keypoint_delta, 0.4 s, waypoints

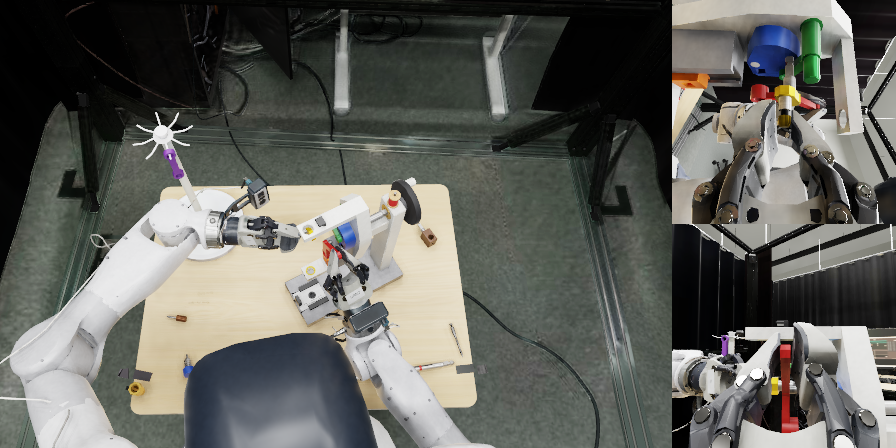R 22 877 379, -31 -75 58, 88 1 48, 8. L -57 935 440, 100 -1 -6, 0 -100 6, 11. Camera 1255, 2 90 44, 100 -2 0

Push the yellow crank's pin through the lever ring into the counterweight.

R500500500508500504494500496 L503497494500510497500489498
